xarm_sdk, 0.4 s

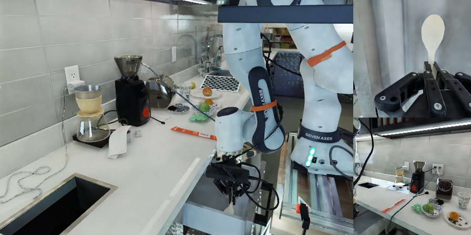R 237 196 -117, -13 0 -99, 99 1 -13, 9. Camera 113 935 491, 40 -84 -36, -90 -43 0
arm.set_servo_cartesian([237.3, 195.5, -117.1, -172.5, -0.2, 90.5])
arm.set_gripper_position(86)

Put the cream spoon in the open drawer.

arm.set_servo_cartesian([239.0, 199.1, -145.3, -171.9, -0.1, 90.0])
arm.set_gripper_position(0)
